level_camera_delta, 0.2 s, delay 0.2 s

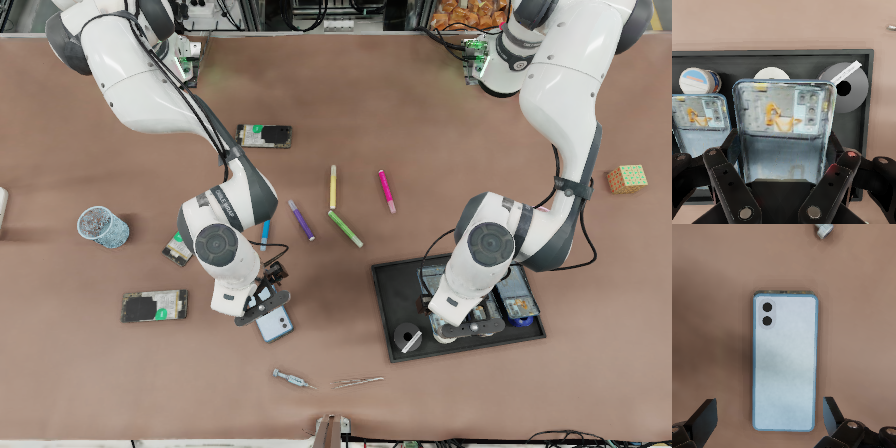R -194 977 178, 2 100 -3, -86 0 -51, 85. L 234 948 131, 1 99 -14, -99 -1 -14, 77. Camera 1063, -1 94 34, 100 1 0

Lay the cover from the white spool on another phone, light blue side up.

R508445544500482473500 L472442560501529524474
